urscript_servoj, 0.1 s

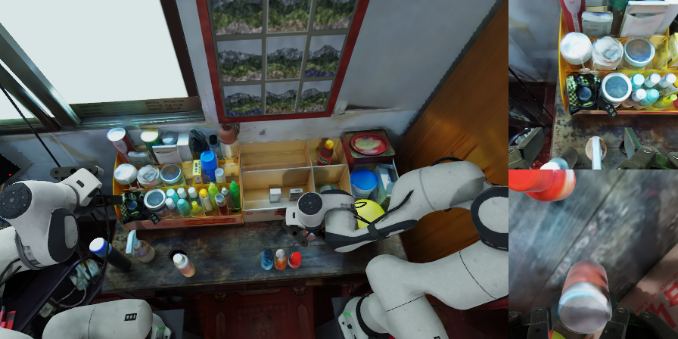R joints -74 38 94 -159 -77 127 -42, 325 -252 80, 15 -18 -97, 80 60 2, 55. L joints 5 -64 5 -163 1 124 7, 344 442 387, 45 -1 -89, 1 -100 1, 88. Camera -93 -8 1179, 55 -2 -83, -7 -100 -2
servoj([-1.2923, 0.6549, 1.6423, -2.7769, -1.3360, 2.2146, -0.7346]) # right
rq_move(97) # right
servoj([0.0836, -1.1237, 0.0895, -2.8437, 0.0195, 2.1696, 0.1245]) # left
rq_move(0) # left

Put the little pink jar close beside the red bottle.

servoj([-1.3812, 0.6658, 1.7877, -2.8425, -1.2181, 2.1572, -0.5480]) # right
rq_move(214) # right
